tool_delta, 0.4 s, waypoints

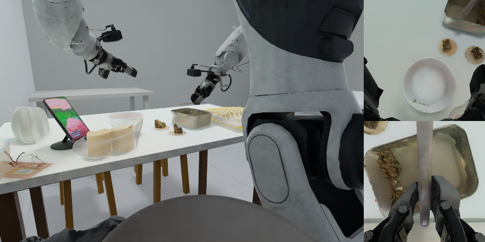R 62 145 972, -59 78 -22, -43 -6 90, 15. L -221 18 819, 41 50 76, 88 1 -48, 119. Camera 246, 0 23 97, 100 0 0

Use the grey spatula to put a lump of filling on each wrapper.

R487509512505502486494 L499500500500500500501
